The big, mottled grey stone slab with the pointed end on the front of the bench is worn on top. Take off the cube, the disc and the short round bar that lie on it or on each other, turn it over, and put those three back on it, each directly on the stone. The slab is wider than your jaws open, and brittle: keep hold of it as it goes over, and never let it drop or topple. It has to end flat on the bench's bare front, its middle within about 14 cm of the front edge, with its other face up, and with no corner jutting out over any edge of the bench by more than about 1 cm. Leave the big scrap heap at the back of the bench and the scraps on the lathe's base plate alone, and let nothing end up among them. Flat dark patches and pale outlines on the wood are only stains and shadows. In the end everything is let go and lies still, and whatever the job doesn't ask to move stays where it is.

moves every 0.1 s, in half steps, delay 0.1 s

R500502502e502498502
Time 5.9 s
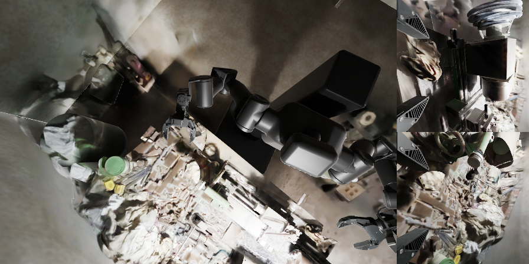C582 R475734266487559420401499515108e538740351 L669736159438560450437499578108e715730262

R498506508506500501500e504490511
R496514518512500502500e506480522
R495520525515500505500e510468533
R495524534521500506500e516456542
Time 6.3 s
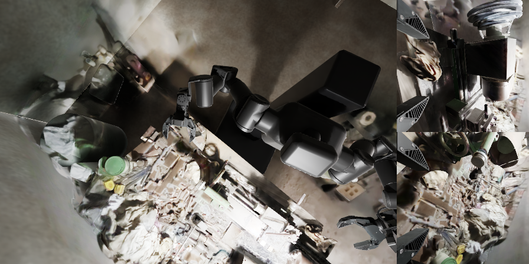C582 R474737270486565425401495515108e540735356 L669736159438560450437499578108e715730262

R495528542525500507500e513442548
R497528542529498508500e514432552
R498530547531496508500e512420551
R498528547533492509500e510408549
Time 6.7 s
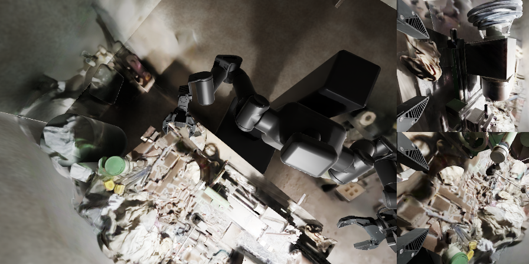C582 R473742278482577439402486510108e542721365 L669736159438560450437499578108e715730262

R500530547535490507500e505398546
R503528544535488507500e500388539
R506528540536486505500e498382530
R509528537534484505500e492378519
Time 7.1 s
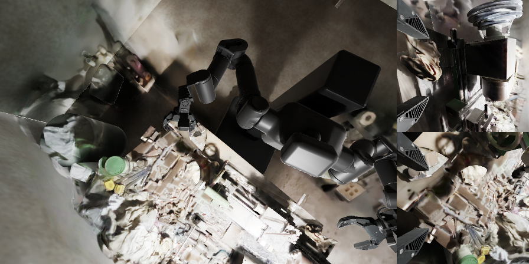C582 R473746285482587454402480499108e542703371 L669736159438560450437499578108e715730262

R512528529532482503500e488378508
R517532526531482500500e480378498
R523532519529480500500e474382486
R527534516527480497500e470388475
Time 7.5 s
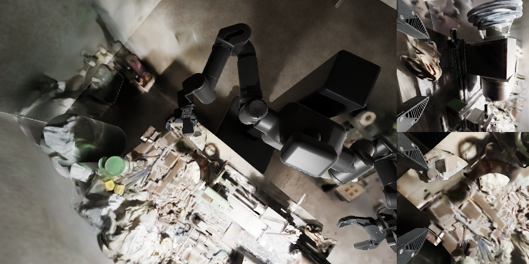C582 R477753290486595472404480480108e538677371 L669736159438560450437499578108e715730262

R532538511526480495500e464394466
R537540508522480492500e461404459
R542540507519482490500e461416453
R542540507517484489500e461426451
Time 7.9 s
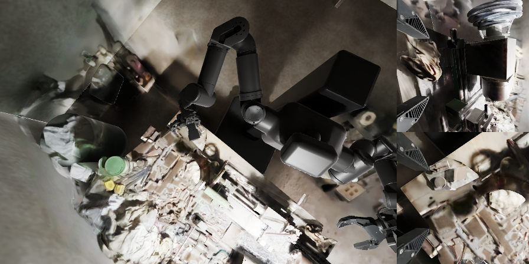C582 R484760290494598483407488465108e531659363 L669736159438560450437499578108e715730262

R540538506515486489500e462438449
R540534506512488490500e463448451
R538532506510490490500e467458454
R536528505508490489500e469468461
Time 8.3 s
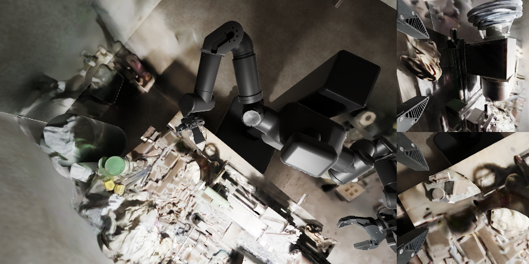C582 R492767290502599490410498457108e524649355 L669736159438560450437499578108e715730262

R530522504506492493500e476478468
R520516504505496495500e483484476
R514510503e487492485
R506504501e495496493
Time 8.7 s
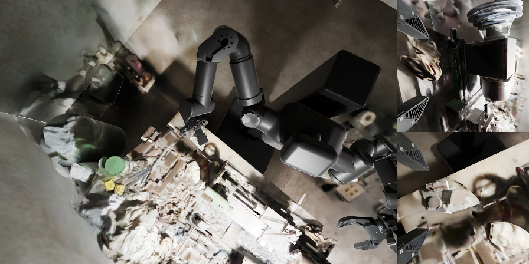C582 R495769291505600493411501455108e521645350 L669736159438560450437499578108e715730262

hold
hold
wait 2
R506508491496500497491
R511516484493500496491
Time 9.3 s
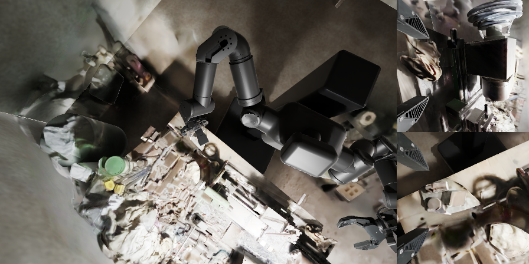C582 R496770290506600492411501454107e520645350 L669736159438560450437499578108e715730262

R511516488495500497492
R509514488495498497487
R508516481493498496490
R507514487495500497493
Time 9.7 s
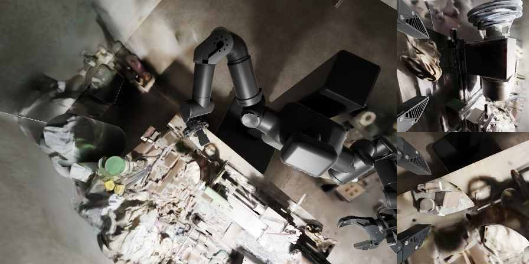C582 R498773287508599488411502454092e518648350 L669736159438560450437499578108e715730262

R509514486493500496488
R510518482493498496490
R509516488495500497493e485506493
R509514488495500497488
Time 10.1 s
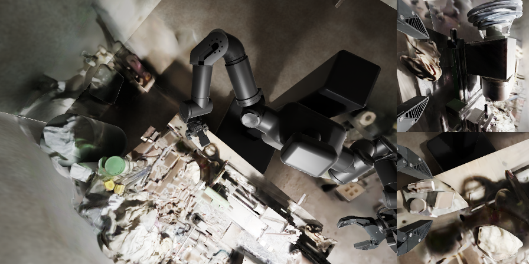C582 R500776283511598482412501453080e515650350 L669736159438560450437499578108e715730262

R511518488493500494491
R511516488495498495493
R508516489495500497488
R510518484493500496490
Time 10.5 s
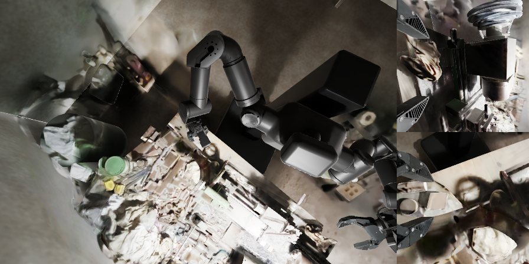C582 R502779281513597478412501453070e513652349 L669736159438560450437499578108e715730262

R510516490495500497493
R506516491496498497494
R504520493
R503526495
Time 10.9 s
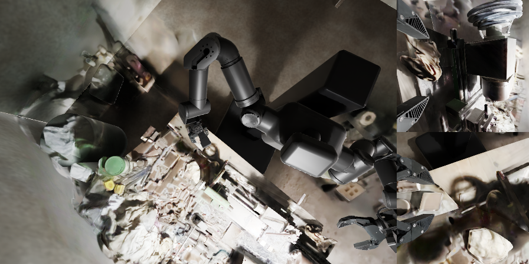C582 R503783278515596475412501452060e510655349 L669736159438560450437499578108e715730262

R502526498
R502526502
R502528502
R502518502500500500470
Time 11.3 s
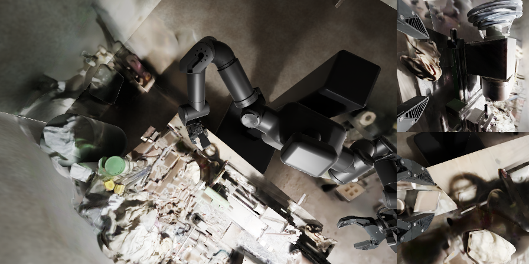C582 R504788278515596475412501452056e507658348 L669736159438560450437499578108e715730262

R502506502500500500470
R500502502500500500478
R500502502500500500489
R500500502500500500489
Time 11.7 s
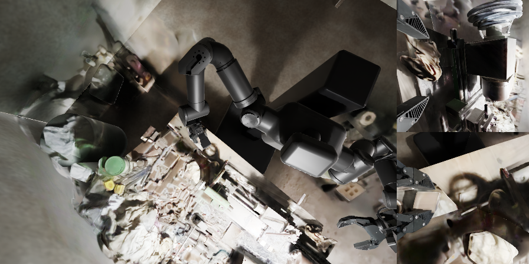C582 R504788278515596475413502451042e508657348 L669736159438560450437499578108e715730262

R498500502500500500489
R508482500500496500490
R517462497500492500490
R539448488498482500490
R553444480498474502490
R536466483498484502490
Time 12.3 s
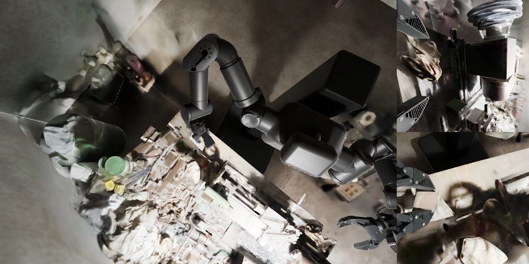C582 R512779277519596477419502441042e511654349 L669736159438560450437499578108e715730262

R508488491
R496498497
R498498498
R498498498
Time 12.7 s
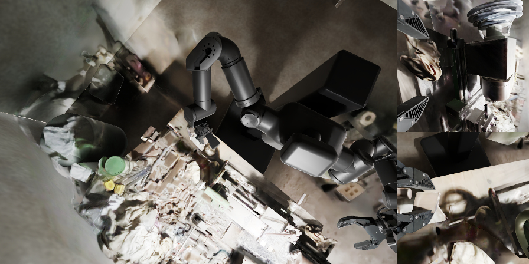C582 R513778277518596477420501441042e512652349 L669736159438560450437499578108e715730262

R499496496
R499498496
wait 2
R523514497502490500490e483512492
R571540484502472500490e444542474
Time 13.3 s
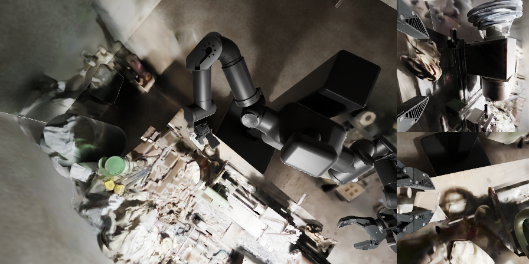C582 R513779276517596478421500439042e509655347 L669736159438560450437499578108e715730262

R614550471498458498490e420568461
R606534473497464495490e436562464
R554514487497484495490e471530482
R513504497
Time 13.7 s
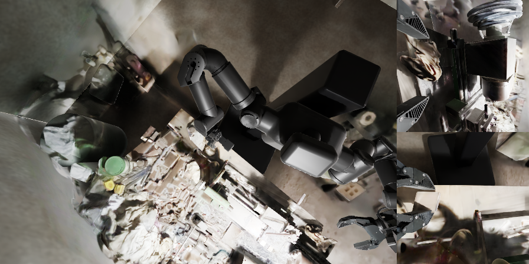C582 R530786271523595481436500423042e500663343 L669736159438560450437499578108e715730262

hold
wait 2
R502512500
R502522500
R502524502
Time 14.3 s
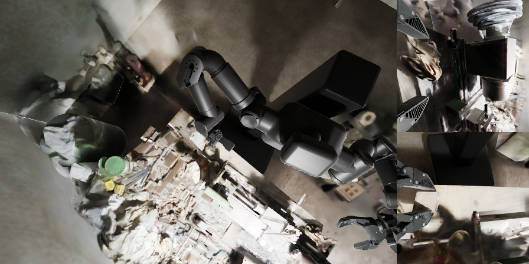C582 R530789271523595481436500423042e498665341 L669736159438560450437499578108e715730262

R504520503
R502510500502500500514
R502504500502500500514
R502500498500500500511
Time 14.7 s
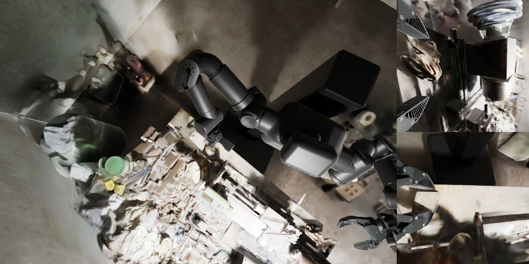C582 R530791271523596481436500423052e497668341 L669736159438560450437499578108e715730262

hold
hold
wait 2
R495472503
R491444506500496500500
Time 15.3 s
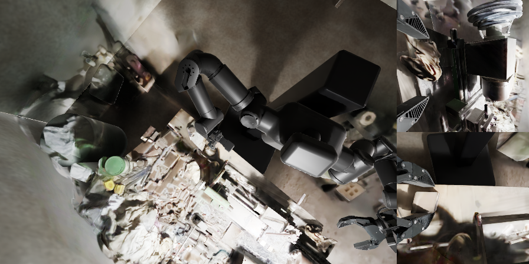C582 R531789272524595482436501423054e499664342 L669736159438560450437499578108e715730262

R456438517498482502500
R428442530498472502500
R439470526501486504500
R472492508e511480494
